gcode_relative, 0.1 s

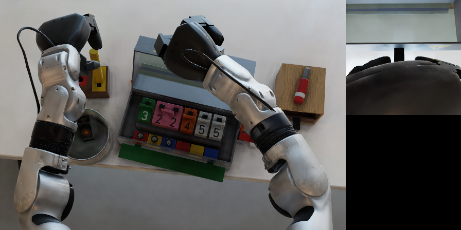R 448 4 152, 51 -10 -85, 20 98 0, 36, tips -30 59 135, -30 99 127, -56 38 53. L 424 179 138, 2 -48 -88, 100 2 1, 24, tips 29 66 128, 30 97 124, 58 42 50. Camera 44 21 1020, 30 2 -95, 5 -100 0

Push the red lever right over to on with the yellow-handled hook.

T1 G91 G1 X0.8 Y0.3 Z-1.8 A0.4 B0.0 C0.3 S0.0
T1 M100 (thumb) 0.4 5.0 -0.9
T1 M100 (index) 1.0 -3.4 -0.8
T2 G91 G1 X1.6 Y-0.1 Z-3.2 A-0.4 B-0.3 C0.5 S51.0
T2 M100 (thumb) 0.4 -3.0 0.4
T2 M100 (index) 0.7 2.6 0.5
